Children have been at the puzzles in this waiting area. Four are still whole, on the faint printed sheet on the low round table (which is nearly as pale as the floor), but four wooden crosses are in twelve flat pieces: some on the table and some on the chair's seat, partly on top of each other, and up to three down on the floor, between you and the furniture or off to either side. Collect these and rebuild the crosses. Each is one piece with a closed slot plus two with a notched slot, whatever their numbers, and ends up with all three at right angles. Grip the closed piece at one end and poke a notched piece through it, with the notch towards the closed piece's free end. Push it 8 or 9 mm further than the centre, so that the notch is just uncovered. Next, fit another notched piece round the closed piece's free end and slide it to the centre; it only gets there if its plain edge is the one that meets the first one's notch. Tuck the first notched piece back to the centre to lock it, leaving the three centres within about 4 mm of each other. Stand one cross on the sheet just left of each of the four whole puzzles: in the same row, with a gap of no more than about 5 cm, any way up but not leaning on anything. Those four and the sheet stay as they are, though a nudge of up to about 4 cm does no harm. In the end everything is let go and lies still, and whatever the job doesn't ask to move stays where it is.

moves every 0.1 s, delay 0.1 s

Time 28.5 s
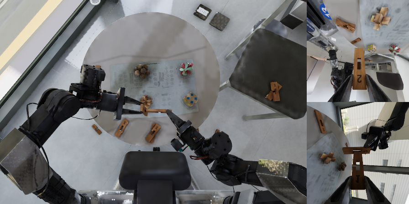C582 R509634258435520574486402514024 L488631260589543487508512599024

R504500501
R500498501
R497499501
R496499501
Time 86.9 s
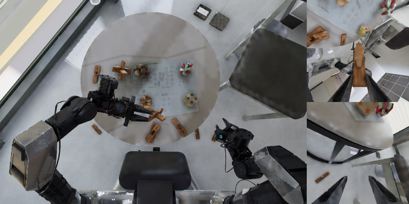C582 R579692250501576565550443566045 L495638253595521476532438572025

R519538488490510502500 L501504497509504496490
R513529490492506501500 L500503498506503497490
R512529490493506501500 L501503499506503497490
R513532489492508502500 L501503498509504496490
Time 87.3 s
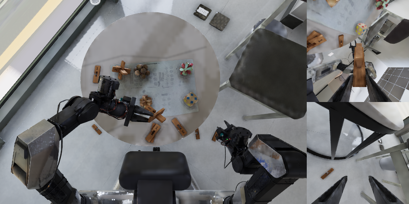C582 R585702247505581558558450564045 L496639252594519474532429562025

R515539485490509502500 L501503497509504496490
R511528489493506502500 L501502499506502498490
R511528490493507502500 L500502499506503497490
R513532490492509502500 L501502498509504496490
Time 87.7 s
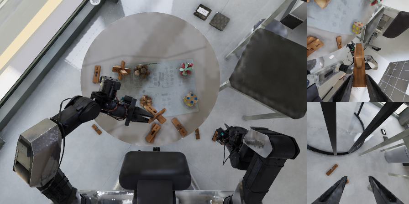C582 R589713243508587549566458562045 L496640251594518471531421552025

R515537489491509502500 L501504498509504496490
R511527490493506502500 L501503499506503497490
R511527489493506502500 L501502499506503497490
R513531490493508502500 L501502499509504496490
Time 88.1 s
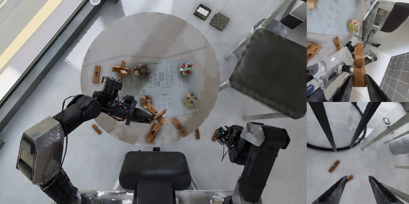C582 R594724240510591541573465559045 L496641250593517468529414541025

R515537488492510502500 L501502498510504496490
R510528489493507502500 L501502499506502497490
R509528489493506502500 L501502499505503497490
R511531490493508503500 L501502498509504496490
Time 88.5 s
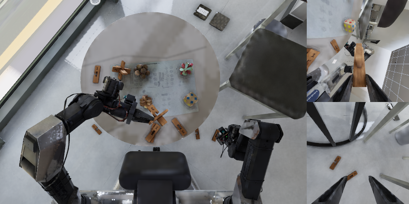C582 R598735237512594532580472553045 L496641249593516466526408529025

R513537488492509503500 L502504498510504496490
R509527489494507502500 L501503498506503497490
R505528489494507502500 L501502498505503497490
R502533488493508502500 L501502498508504496490
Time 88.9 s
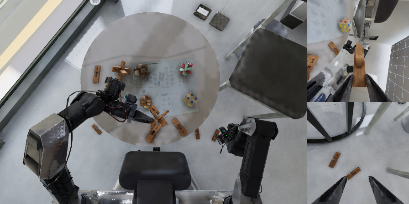C582 R601745233511597523586479546045 L496642248592515464522404517025

R502539487492509502500 L502502498510504495490
R500528488493506502500 L502502499506503497490
R493526489493506502500 L501503499506503497490
R486528489493508502500 L502502498509504496490
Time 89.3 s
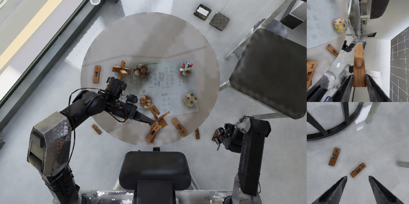C582 R602757229511599512592485537045 L496643248591515461518402504025

R480534489493508503500 L502503497509505496490
R485524489494504502500 L502502498506503497490
R481520490494504502500 L502503499506503497490
R474519491493508503500 L502502498509504496490
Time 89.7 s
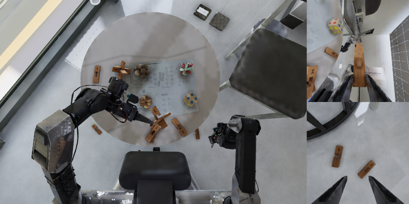C582 R596766226509600503595491528045 L496644247590515458512401491025

R466522493493508503500 L502503497509504496490
R476516493495504502500 L502503498506503497490
R477517493495503502500 L502502498506503497490
R479519493493506502500 L502502498508504497490
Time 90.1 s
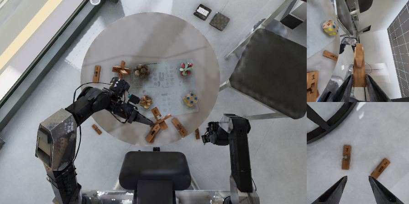C582 R586773225505600496598496519045 L497644246589515456506402480025

R478520494494506502500 L502502497507504497490
R480517495496505502500 L502503498506503497490
R487512495497502502500 L502503499504502498490
R493512496497501501500 L501502499504502498490
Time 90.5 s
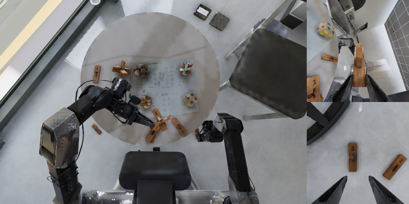C582 R579779223503599489599499513045 L497645245587515454501404471025

R496512497 L501501498505502498490
R497512498 L502502498505502498490
R497510497499501501500 L502501498504502498490
R497509497 L501501498504502499490
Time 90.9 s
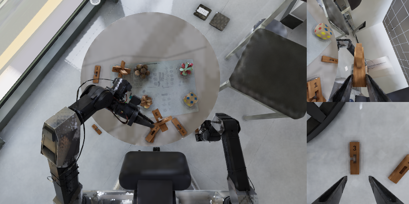C582 R578783223502599488599499511045 L497645245587515453497406465025

R497509498 L501501499504502499490
R497509497 L501501499504502498490
R497508497499501500500 L501501499503502499490
R498504497 L501501499
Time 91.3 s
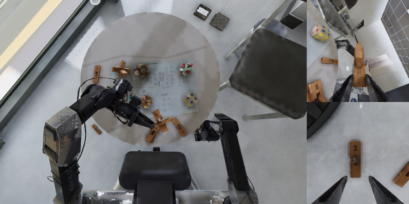C582 R578786223502599487599500510045 L497646244586516451495408460025

R499502498
hold
hold
R498506498
R497510497
